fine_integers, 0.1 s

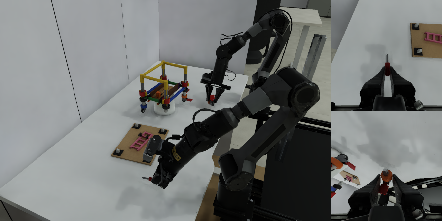R 183 -168 47, 5 49 -87, -85 -44 -29, 30. L 207 373 58, 52 9 -85, 17 -98 0, 11. Camera -31 842 643, 34 -77 -55, -91 -41 0
18342,-16798,4743,-23143,13102,2862,3018,20663,37309,5818,-29666,-2614,-8497,1096

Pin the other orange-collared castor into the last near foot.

18661,-17047,6689,-22999,13104,2683,2022,20661,37302,5816,-29672,-2619,-8495,0
